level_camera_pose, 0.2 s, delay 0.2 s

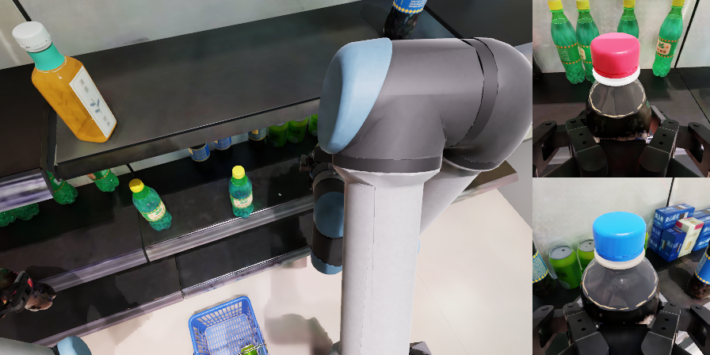R 167 661 477, 12 50 86, 99 0 -14, 59. L -554 667 147, -22 50 84, 97 0 25, 58. Camera 1279, 1 85 53, 100 -1 0
R542665369512550586599500486059 L361667287478550584597500525058

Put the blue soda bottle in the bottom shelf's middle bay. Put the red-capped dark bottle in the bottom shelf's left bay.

R533671342518550585598500480020 L356681272473550582595500531019
